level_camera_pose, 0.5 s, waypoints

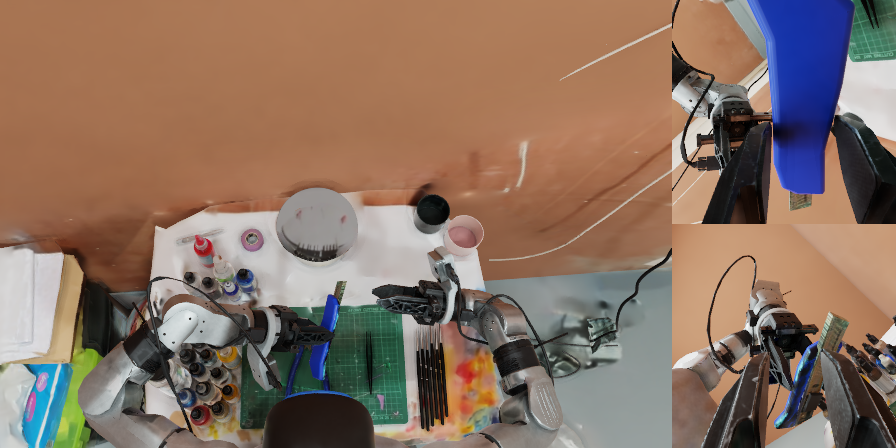R 72 884 253, -96 -29 4, -19 74 64, 26. L -19 922 207, 81 58 7, -53 67 52, 32. Camera 1121, 0 92 39, 100 0 0
R518721313404471504481574564026 L495731302581558507447567552032

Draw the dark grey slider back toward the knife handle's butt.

R521717315404471504481574565026 L498735301562578511425554537000
